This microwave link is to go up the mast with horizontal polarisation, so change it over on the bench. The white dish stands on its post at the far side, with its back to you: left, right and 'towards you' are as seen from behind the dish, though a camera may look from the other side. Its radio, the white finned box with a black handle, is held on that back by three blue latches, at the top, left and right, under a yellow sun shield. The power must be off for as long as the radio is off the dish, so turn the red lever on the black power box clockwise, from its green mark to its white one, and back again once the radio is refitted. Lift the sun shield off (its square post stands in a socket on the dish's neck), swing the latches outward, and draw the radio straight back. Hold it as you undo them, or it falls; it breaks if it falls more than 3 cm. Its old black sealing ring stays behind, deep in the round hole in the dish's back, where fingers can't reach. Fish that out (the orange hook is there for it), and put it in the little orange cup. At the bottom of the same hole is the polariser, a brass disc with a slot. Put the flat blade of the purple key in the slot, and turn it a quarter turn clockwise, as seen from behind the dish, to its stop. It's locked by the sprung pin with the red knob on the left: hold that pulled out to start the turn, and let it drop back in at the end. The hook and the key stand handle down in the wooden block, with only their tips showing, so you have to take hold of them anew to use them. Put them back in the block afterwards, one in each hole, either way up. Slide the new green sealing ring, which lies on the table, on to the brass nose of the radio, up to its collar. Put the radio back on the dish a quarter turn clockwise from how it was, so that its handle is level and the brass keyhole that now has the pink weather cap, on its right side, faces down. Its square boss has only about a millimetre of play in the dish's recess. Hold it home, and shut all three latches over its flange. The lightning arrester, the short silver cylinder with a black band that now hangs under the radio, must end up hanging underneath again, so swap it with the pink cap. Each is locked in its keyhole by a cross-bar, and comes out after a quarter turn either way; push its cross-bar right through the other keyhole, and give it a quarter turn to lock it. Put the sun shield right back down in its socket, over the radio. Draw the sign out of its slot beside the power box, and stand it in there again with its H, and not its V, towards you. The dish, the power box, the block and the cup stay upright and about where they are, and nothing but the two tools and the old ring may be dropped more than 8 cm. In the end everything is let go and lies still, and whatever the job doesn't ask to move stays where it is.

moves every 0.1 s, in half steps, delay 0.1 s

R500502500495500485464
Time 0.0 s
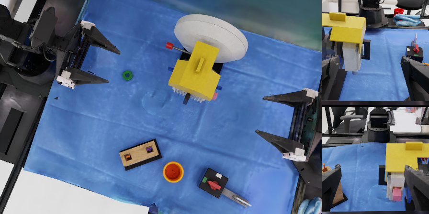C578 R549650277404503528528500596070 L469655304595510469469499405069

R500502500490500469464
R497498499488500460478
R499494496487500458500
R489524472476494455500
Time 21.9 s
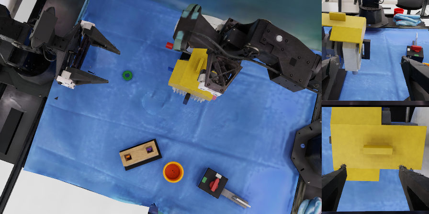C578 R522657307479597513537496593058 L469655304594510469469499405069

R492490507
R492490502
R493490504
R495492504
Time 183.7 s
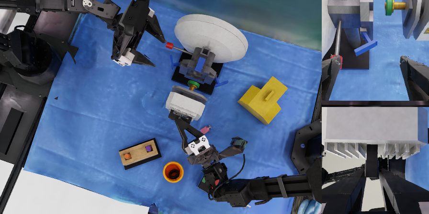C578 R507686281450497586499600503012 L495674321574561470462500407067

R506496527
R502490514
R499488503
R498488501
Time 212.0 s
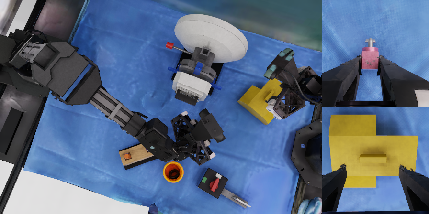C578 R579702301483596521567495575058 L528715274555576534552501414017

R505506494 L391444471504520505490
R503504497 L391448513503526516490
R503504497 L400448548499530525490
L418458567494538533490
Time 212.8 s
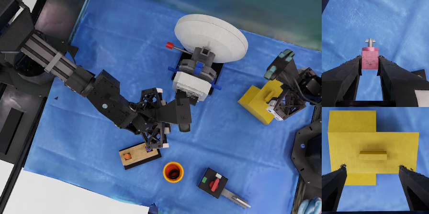C578 R580702300484597520566495575058 L500695283544590503502503400017

L452480567480542504490
L464484574481536493490
L474486577483530484490
L486494582487524479490
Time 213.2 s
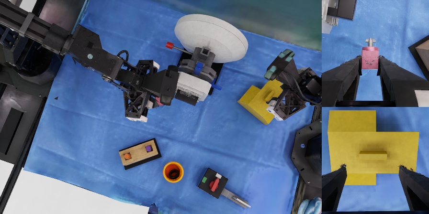C578 R580702300484597520567495574058 L493688295546587482473495404017

L495496585492518473490
L509502575496510474490
L520506563499506477490
L530512530498500488490
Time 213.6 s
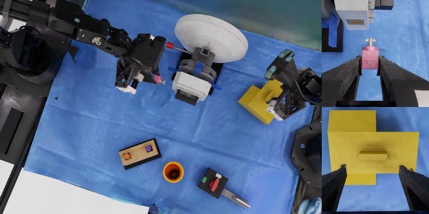C578 R580702300484597520567495574058 L494684308559577475459501409017

L535518506
L525522494497496505490
L515518495
L510514497
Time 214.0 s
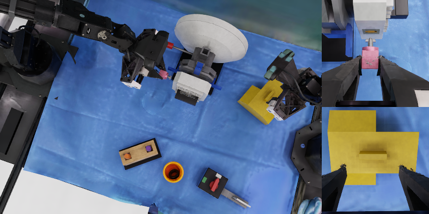C578 R580702300484597520567495575058 L497685310561576475460502408017

L506516500
L506514498
L506514498
L504512499
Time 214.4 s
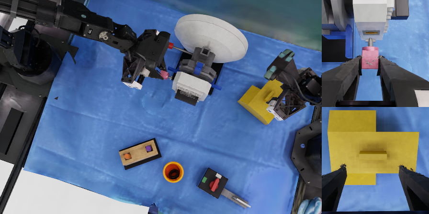C578 R580702300484597520567495574058 L498686309560576475461501408017

L504506499
hold
hold
hold
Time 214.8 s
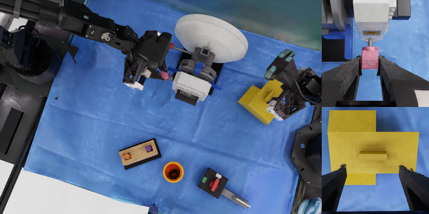C578 R580702300484597520567495574058 L498687309560576475461501408017

hold
R497516503 L501498497
R496526508 L505500496
R496532508 L505500496
R498528507 L503500495
R499520504 L503498497
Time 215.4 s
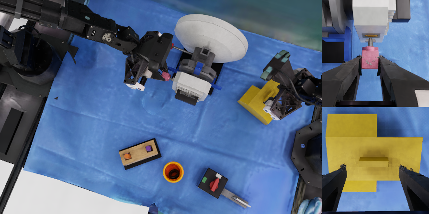C578 R578707301484597520566496575058 L499686309560576475461500408017

R501516504 L504498499
R501514504 L504500499
R501518504 L504500499
R501518504 L503500497
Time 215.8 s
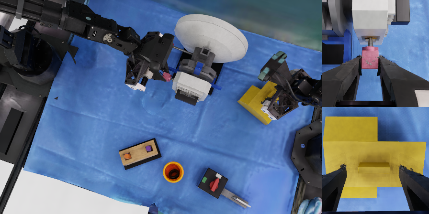C578 R578710302484597520566495575058 L500686308560576475461501408017

R503512503 L505502496
R503506501 L509500495
R504504501 L506500498
hold
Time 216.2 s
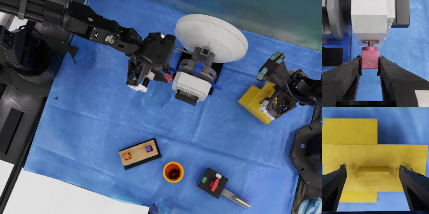C578 R578711302484597520566495575058 L501687308559577475461500408017

hold
hold
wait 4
R500500500500500500460 L504500499
R500500500500500500460 L508500498
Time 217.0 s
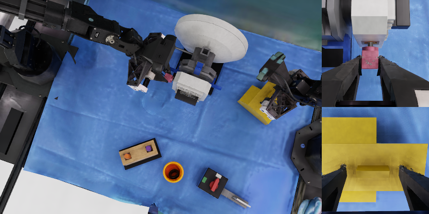C578 R578711302484597520566495575044 L501686308560576475461501408017

R500500500500500500460 L509502495
R500500500500500500465 L509500495
R498498501502500499466 L505500496
R500498500500500500466
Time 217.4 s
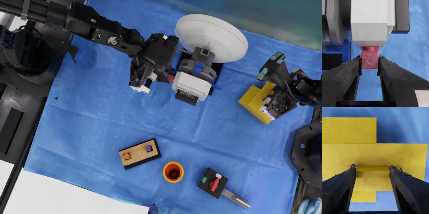C578 R578711302484597521567495574036 L502687307560576475461501408017

R500480500 L503500501515500493490
R499462498 L503500503531498486490
R482438497503494503490 L501498504539500484490
R467424494506488505490 L501500502541504483490
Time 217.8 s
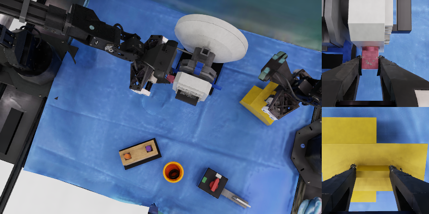C578 R579707301485597520567495574036 L502687307563576487464513407017

R462432491506486505490 L501500502533506485490
R453432485506482505490 L500500500531508486490
R448432481504480505490 L500500500529506487490
R442426480504478507490 L498500501532506488490
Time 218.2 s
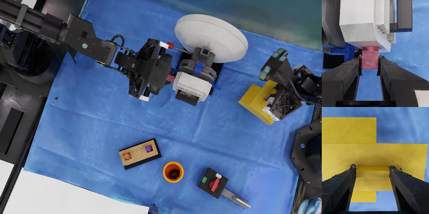C578 R574698299482596520561495579036 L503686308568573498465530411017

R451440484504482507490 L498500501525506492490
R451438484504482505490 L500498500524506490490
R446432481504482505490 L498500501526502490490
R441426479504480505490 L498500501528502489490
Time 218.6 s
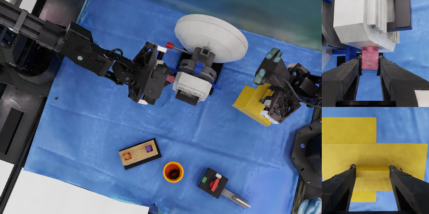C578 R565687296478596519552495585036 L503686308572568509468545417017

R450442482503484503490 L500500500525504492490
R452442481501484504490 L498500501525504492490
R448434481501484504490 L498500501526504490490
R443426478501482504490 L498500501528504489490
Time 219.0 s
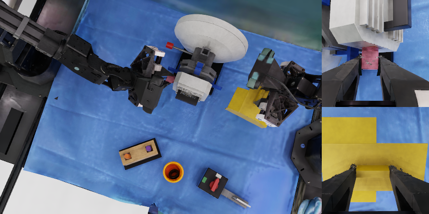C578 R558677293475595518544495589036 L503686308576563517470557424017

R452438481501486504490 L497500499525504492490
R451440484501486502490 L497500499525502492490
R446434488501486502490 L498500501526502490490
R437428486501486504490 L497500499530502489490
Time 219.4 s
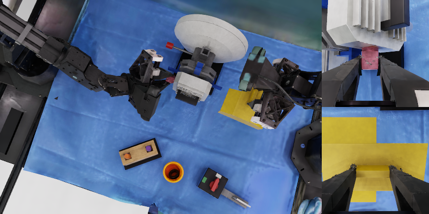C578 R551669291474595516539495592036 L503686308578557524473567431017

R450442486501488504490 L497500499525504492490
R448446500501492502490 L498502501525504492490
R439446513 L498500501526502490490
R431440519498496501490 L497500499530502489490
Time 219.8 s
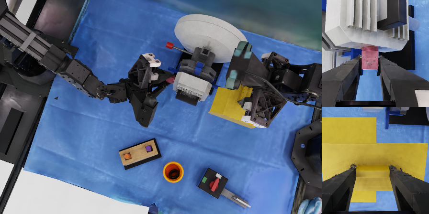C578 R541660292474596514534495594036 L503686308581548532477578442017

R446452515 L498500501525502492490
R450460526498500501490 L497500499522502491490
R445464540498504501490 L497500499526504490490
R441464554498506501490 L497500499530502489490
